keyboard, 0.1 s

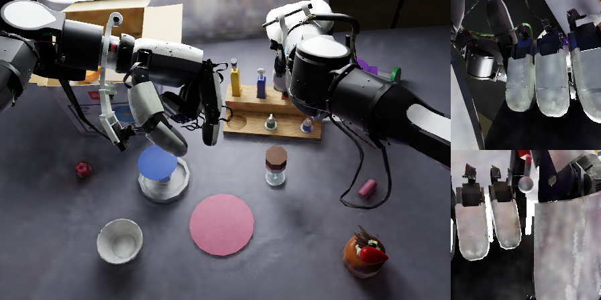R 50 618 456, -51 86 7, -11 2 -99, 11, tips 40 89 65, 43 52 70, 22 73 5, 37 71 -9, 48 71 -25. L -75 512 286, 54 -23 -81, 82 34 46, 23, tips 45 -95 69, 44 -46 72, 22 -72 11, 34 -72 -3, 47 -70 -18. Camera 712, -7 88 47, 100 8 0

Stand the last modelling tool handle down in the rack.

R> f1 w1 x10 L> z6
